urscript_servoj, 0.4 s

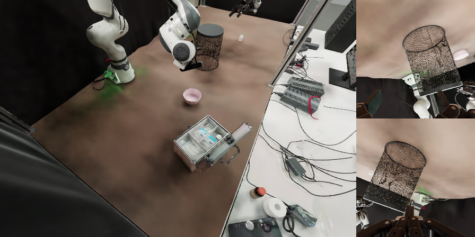R joints -5 6 2 -126 55 95 22, 446 -328 274, -28 84 -47, -83 -46 -31, 0. L joints 9 16 -13 -113 -50 96 -30, 488 296 266, -35 -79 -51, 80 -53 27, 88. Camera 824 -1099 768, -30 49 -82, 85 53 1
servoj([-0.0824, 0.1126, 0.0367, -2.1994, 0.9622, 1.6564, 0.3855]) # right
rq_move(255) # right
servoj([0.1521, 0.2857, -0.2199, -1.9777, -0.8786, 1.6779, -0.5204]) # left
rq_move(2) # left

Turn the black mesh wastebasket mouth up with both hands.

servoj([-0.0628, 0.2226, 0.0785, -2.3945, 1.3238, 1.7428, 0.2925]) # right
rq_move(254) # right
servoj([0.1481, 0.4194, -0.2739, -2.1089, -1.1707, 1.7594, -0.4579]) # left
